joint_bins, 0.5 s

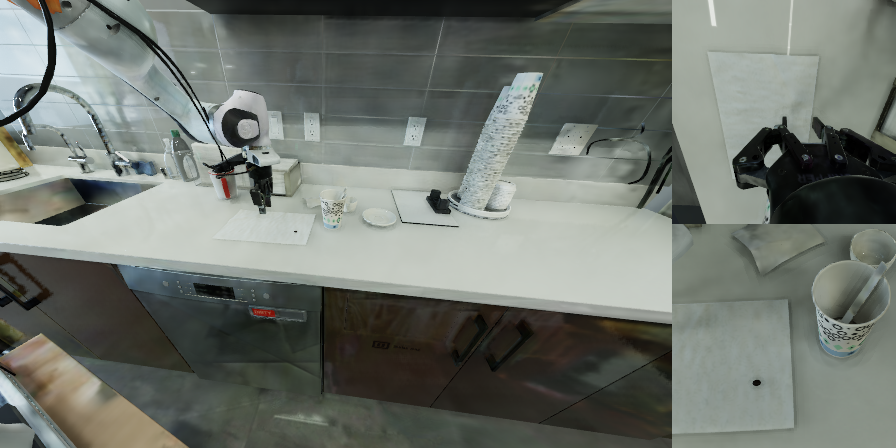R joints -3 26 4 -104 -1 131 71, 646 16 34, -2 2 -100, 94 35 -1, 50. Camera 161 -459 374, 78 32 -53, 40 -92 3

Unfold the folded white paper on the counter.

128 129 128 129 128 128 128 147
